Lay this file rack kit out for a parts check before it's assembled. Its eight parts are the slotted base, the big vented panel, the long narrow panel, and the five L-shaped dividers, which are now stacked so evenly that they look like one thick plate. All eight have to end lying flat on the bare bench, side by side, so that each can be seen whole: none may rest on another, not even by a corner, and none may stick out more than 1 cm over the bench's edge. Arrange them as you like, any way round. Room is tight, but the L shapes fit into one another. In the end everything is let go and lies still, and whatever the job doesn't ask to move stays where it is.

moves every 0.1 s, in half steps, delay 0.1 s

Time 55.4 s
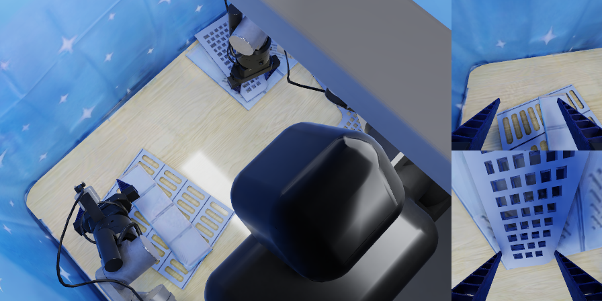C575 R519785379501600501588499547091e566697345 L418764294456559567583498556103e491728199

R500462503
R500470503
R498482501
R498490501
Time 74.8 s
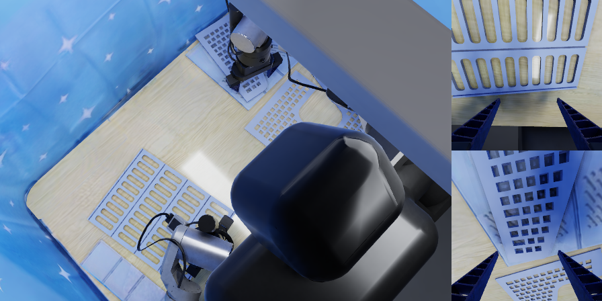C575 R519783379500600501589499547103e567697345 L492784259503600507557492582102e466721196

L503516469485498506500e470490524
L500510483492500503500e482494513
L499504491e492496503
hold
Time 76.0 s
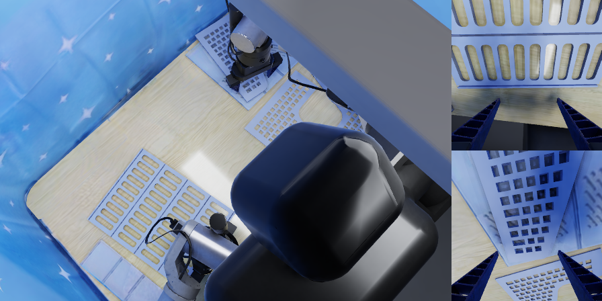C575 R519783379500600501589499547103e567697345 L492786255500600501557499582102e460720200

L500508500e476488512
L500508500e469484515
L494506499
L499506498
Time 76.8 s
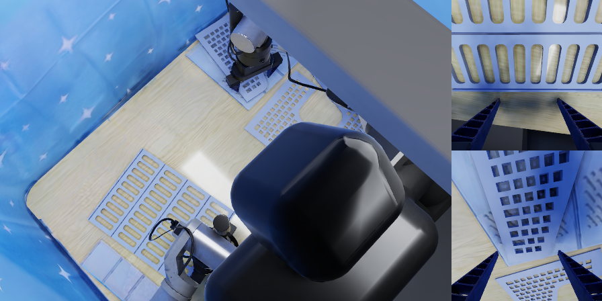C575 R519783379500600501589499547103e567697345 L492789255500600500556500583102e456717203

L499508498
L500500500
hold
L500498500
hold
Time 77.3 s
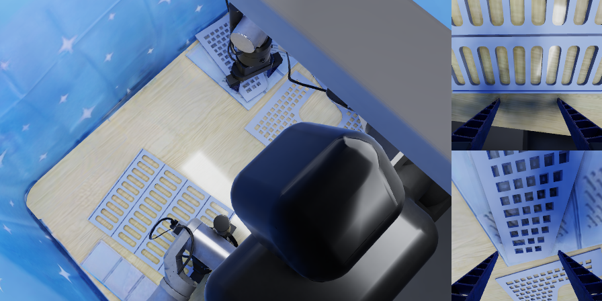C575 R519783379500600501589499547103e567697345 L492789255499600500556500583102e455717203

hold
hold
L497500502
L495500503
L476500512502502499500
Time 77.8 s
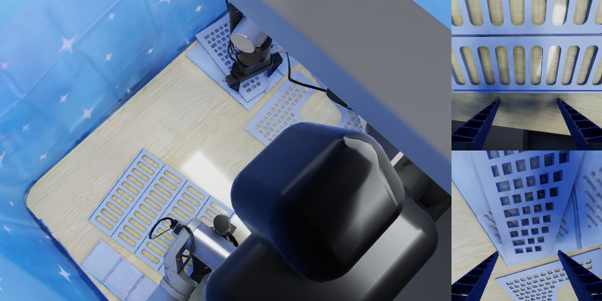C575 R519783379500600501589499547103e567697345 L492789256500600500556500583102e453716204

L464502518e465476513
L445502526501504502500e459470522
L437500529501508502500
L434500532500508503500
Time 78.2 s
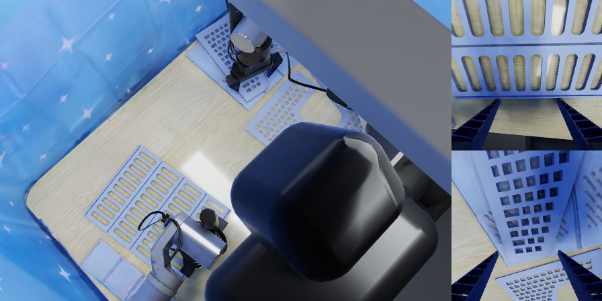C575 R519783379500600501589499547103e567697345 L485789259501600501559499581102e449712206

L434502532500506503500
L435502533501506502500
L434500532501506502500
L435500533501506502500
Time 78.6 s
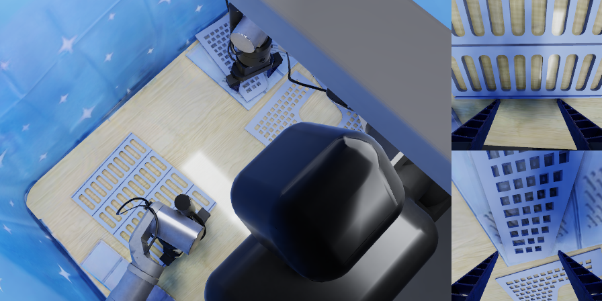C575 R519783379500600501589499547103e567697345 L471789266501600501565499576102e443708210

L435502533500506503500
L435502533500508503500
L437502535501508502500
L444500532501506502500
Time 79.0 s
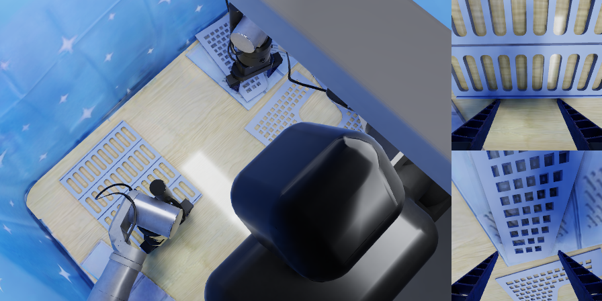C575 R519783379500600501589499547103e567697345 L462789272500600500568499573102e441705213

L500500500500500500500
L500500500500500500500
L483502507
L493500505
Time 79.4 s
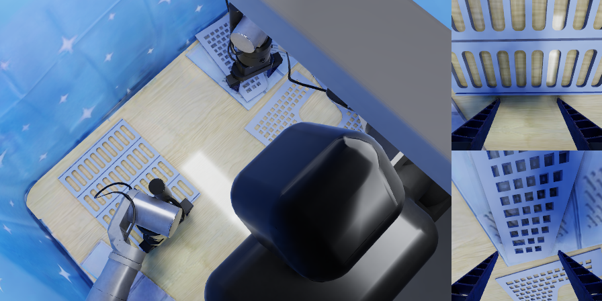C575 R519783379500600501589499547103e567697345 L461789272501600500569499572102e441705213

hold
hold
Le519522492
Le540542484
L502502496e551550482
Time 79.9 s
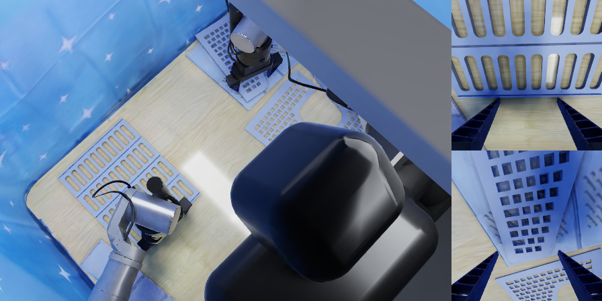C575 R519783379500600501589499547103e567697345 L461789273501600500570499572102e444708213

Le556550485
L499502496e564552487
L498502494e574554490
L498502490e580554492
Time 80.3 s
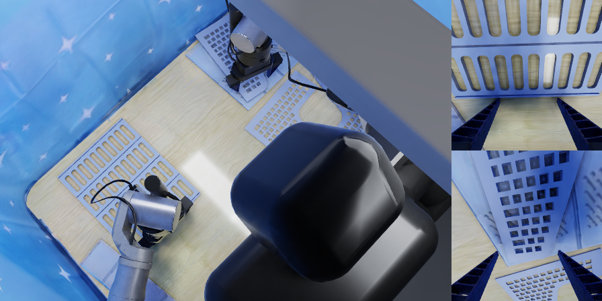C575 R519783379500600501589499547103e567697345 L462789274501600501570499571102e453716211

L496502488e585550496
L498502487e590546503
L500502486e593542508
L500502486
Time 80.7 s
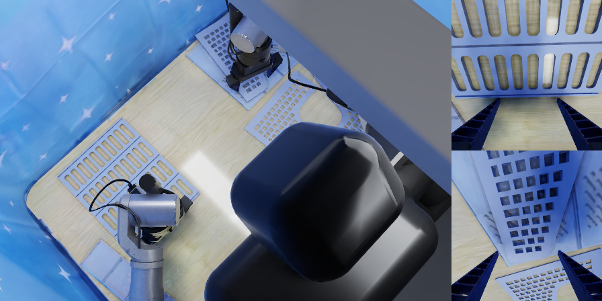C575 R519783379500600501589499547103e567697345 L461789274500600502570499571102e464722211

L500502486
L496502488
L500502490
L501502494
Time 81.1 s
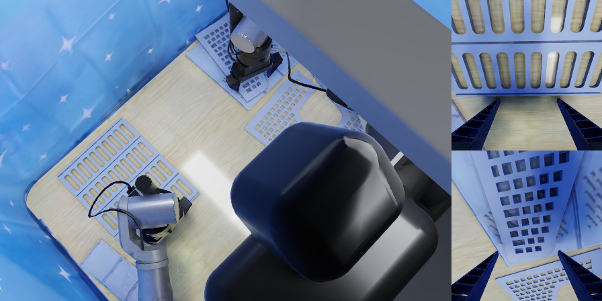C575 R519783379500600501589499547103e567697345 L461789273501600501569499572102e468724212

hold
hold
hold
hold
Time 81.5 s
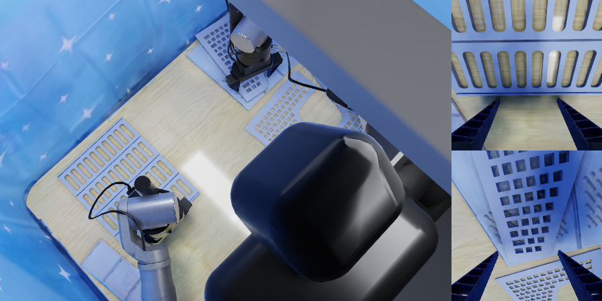C575 R519783379500600501589499547103e567697345 L461789272501600500569499572102e470725212

hold
hold
L497500502
L495502506
L483500517501502502500
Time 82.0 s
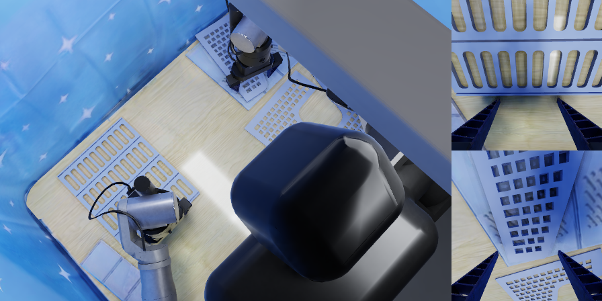C575 R519783379500600501589499547103e567697345 L461789272501600500569499572102e470725212

L473500524e450478513
L468498527501504502500e440474515
L460498523500506503500
L477500519
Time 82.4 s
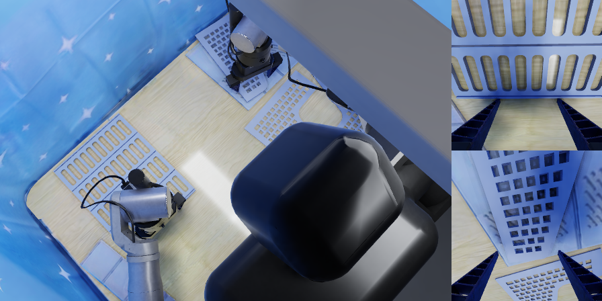C575 R519783379500600501589499547103e567697345 L456789277501600500571499571102e463722215

L485500510
L493498505e478488501
L496498505e479488498
L497498500
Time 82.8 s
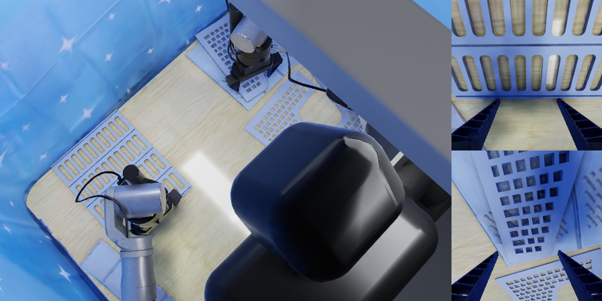C575 R519783379500600501589499547103e567697345 L454789278501600500571499570102e459720217

L505496497
L505476494
L504460495e468482493
L500462503e461476496
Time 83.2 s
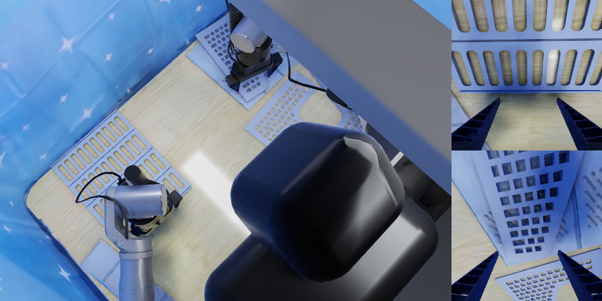C575 R519783379500600501589499547103e567697345 L455785277502600500571499571102e457719216

L496472505
L500486503
L500494503e490492500
hold
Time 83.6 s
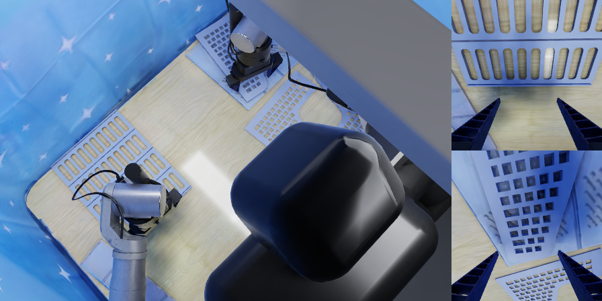C575 R519783379500600501589499547103e567697345 L455782277501600500571499570102e453716216

hold
hold
hold
L501500509504502499500e502502499
L507502527513506498500e511508492
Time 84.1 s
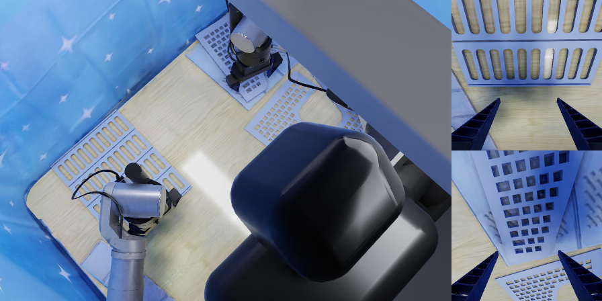C575 R519783379500600501589499547103e567697345 L455782278501600501572499570102e454716215

L514502551527510496500e527518486
L516498572538510495500e539526480
L506490581546510499500e550530474
L487478582551510506500e561532469
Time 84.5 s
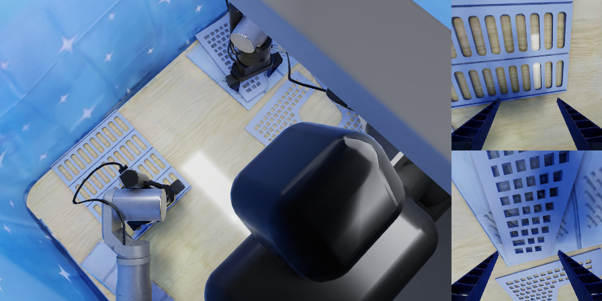C575 R519783379500600501589499547103e567697345 L456781293503596528577480560102e461720212

L463468573554506514500e569532466
L436462555551498523500e572528464
L415460528544494531500e575522467
L401458501535492536500e576518469
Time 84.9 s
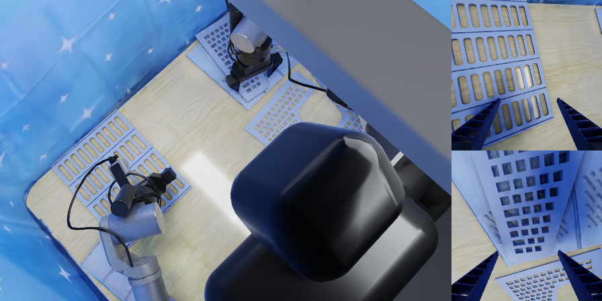C575 R519783379500600501589499547103e567697345 L446774305492581558583473549102e473725206

L393464473525486539500e571512469
L396468453518484539500e565506474
L412474445510486535500e555502478
L434482448502488528500e540500484
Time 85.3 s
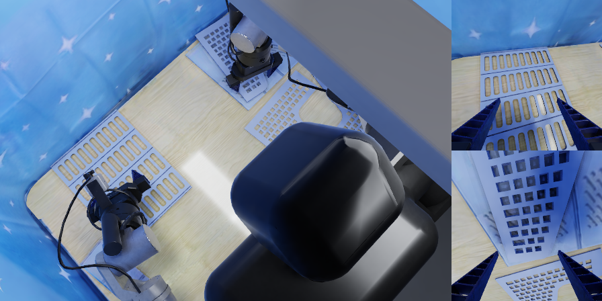C575 R519783379500600501589499547103e567697345 L422765298462562569584492554102e487728201

L463490468500492517500e523500491
L488498486e510500498
L499500496
hold
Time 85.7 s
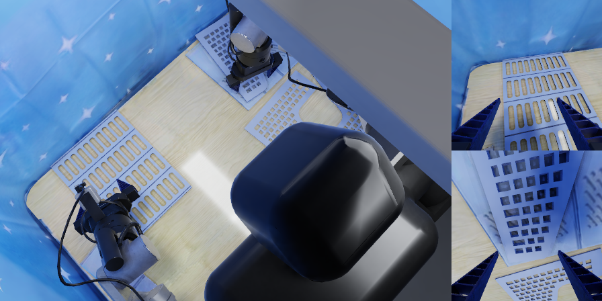C575 R519783379500600501589499547103e567697345 L418764294455559567583498556102e491728199

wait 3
R500504500
R500506500
R500512500
R499518498
R499514498
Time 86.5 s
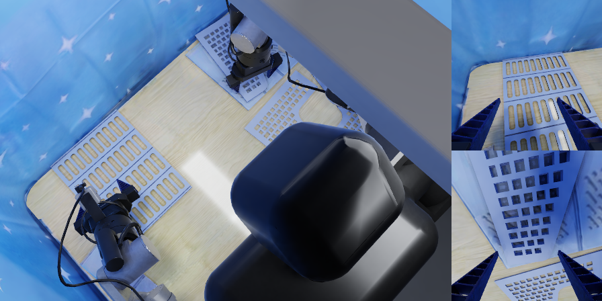C575 R519785380500600501589500546103e567697345 L418764294455559567583498556102e492728199

R499508498
R498504501
hold
hold
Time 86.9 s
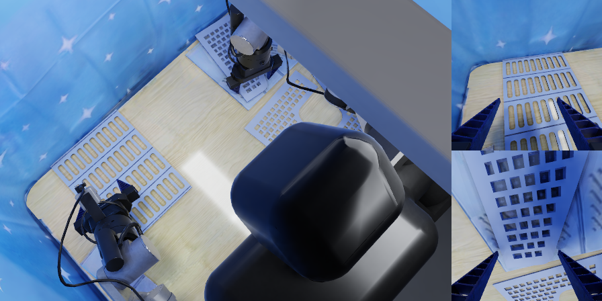C575 R519786380500600501589499546103e566698345 L418764294455559567583498556102e492728199

hold
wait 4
R499500498502502499469
R500500500502502499469
R499500498500500500482
